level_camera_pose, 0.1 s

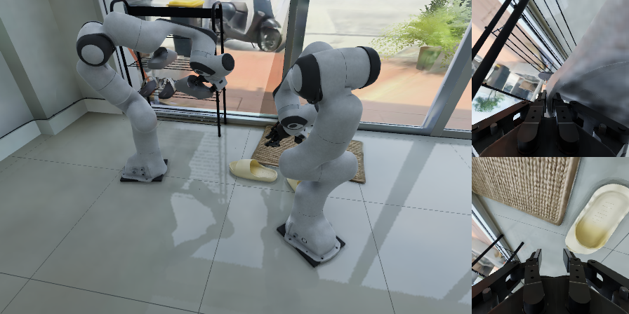R 162 713 1110, -51 74 43, -17 41 -90, 36. L -192 498 1347, -50 49 71, -66 32 -68, 8. Camera 894, 0 59 81, 100 0 0
R540678528449574543483541410036 L452625587450549571434532432008

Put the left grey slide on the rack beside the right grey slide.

R538683527451576543480538410036 L448618587454549574431532435000
